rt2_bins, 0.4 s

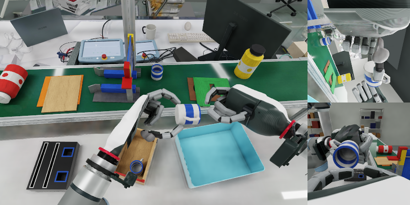R 443 -174 417, -3 100 0, 100 3 0, 15, tips -26 104 203, -24 137 207, -33 93 138, -54 91 136, -77 93 132. L 416 -77 419, 3 -100 1, 96 3 26, 53, tips 5 92 203, 6 165 203, 21 107 130, 41 110 127, 63 116 119. Camera 182 11 825, 56 -6 -83, -4 -100 5

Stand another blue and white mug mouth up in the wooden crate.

0 127 140 129 128 128 125 183 128 125 130 128 131 129 128 128 128 128 128 128 128 128 128 128 128 128 128 128 128 255 128 128 128 128 128 128 128 128 128 128 128 128 128 128 128
